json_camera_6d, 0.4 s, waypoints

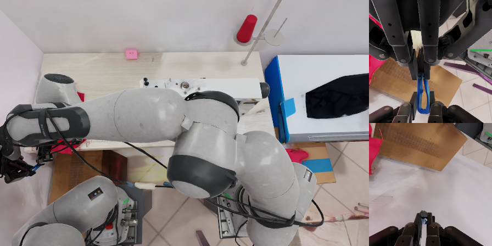R -515 136 678, -49 74 46, 56 67 -48, 14. L -553 170 678, 17 48 86, 56 67 -48, 22. Camera 919, 5 -31 -95
{"right": {"position": [-0.515, 0.136, 0.678], "rotation": [0.665, -0.023, 0.746, 0.563, 0.673, -0.481], "gripper": 0.014}, "left": {"position": [-0.553, 0.170, 0.678], "rotation": [0.809, -0.568, 0.150, 0.561, 0.672, -0.484], "gripper": 0.022}}

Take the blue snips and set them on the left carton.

{"right": {"position": [-0.514, 0.137, 0.680], "rotation": [0.666, -0.026, 0.745, 0.564, 0.671, -0.481], "gripper": 0.052}, "left": {"position": [-0.553, 0.170, 0.678], "rotation": [0.815, -0.560, 0.151, 0.556, 0.680, -0.479], "gripper": 0.000}}
